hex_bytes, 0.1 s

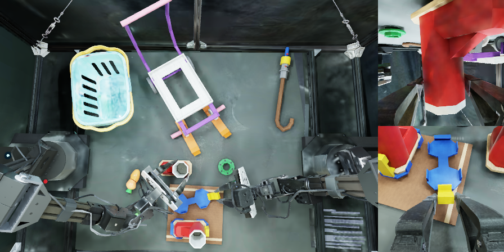R 87 817 -113, -84 50 -21, -25 -1 97, 22. L -38 766 -27, 64 45 62, -70 1 72, 48. Camera 866, -1 99 15, 100 1 0

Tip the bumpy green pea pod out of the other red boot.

800800800800800800FFF81780380C800800800F24
